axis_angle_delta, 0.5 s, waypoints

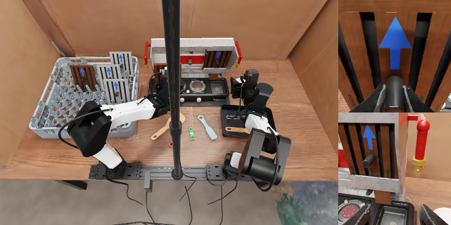R 373 -290 241, 97 18 -15, 18 -98 -1, 42. L 367 26 236, 94 2 -34, 3 -100 1, 16. Camera -196 12 880, 52 1 -86, 1 -100 -1

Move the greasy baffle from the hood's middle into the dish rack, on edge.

right position: 0.7 0.6 0.0; rotation: 0.02 -0.08 -1.00 1.1; gripper: 4.2
left position: -0.5 10.9 1.0; rotation: 0.16 -0.67 -0.73 3.6; gripper: 0.0
